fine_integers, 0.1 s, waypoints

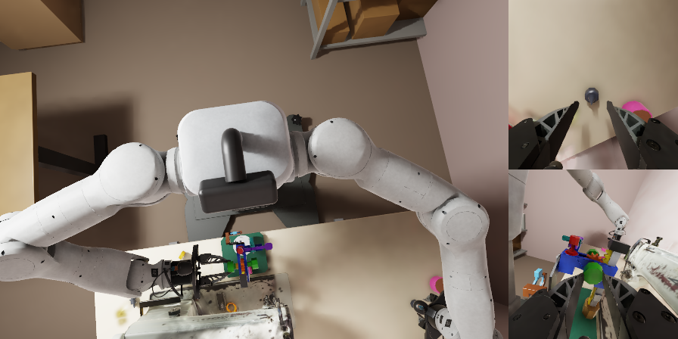R 251 -76 152, 5 99 -14, 95 -1 31, 30. L 479 511 54, 9 10 -99, -82 58 -2, 52. Camera 113 18 1047, -16 2 -99, 14 99 0
25087,-7564,15166,-11747,-15415,-13939,2957,47862,51057,5383,-13853,26727,728,5168

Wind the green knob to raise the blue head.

24951,-7540,16155,-13719,-12177,-10321,0,47869,51042,5377,-13789,26755,768,5166
